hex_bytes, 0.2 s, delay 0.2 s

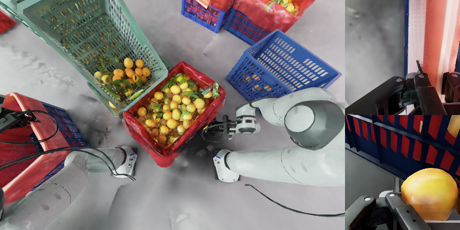R 213 844 158, -91 39 9, 12 6 99, 53. L -811 615 143, -2 100 -2, -72 -3 -69, 15. Camera 915, -2 96 29, 100 2 0

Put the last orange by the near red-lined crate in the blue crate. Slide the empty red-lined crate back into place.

8678626BA8288047BBD837FD8007FC800800800FFF
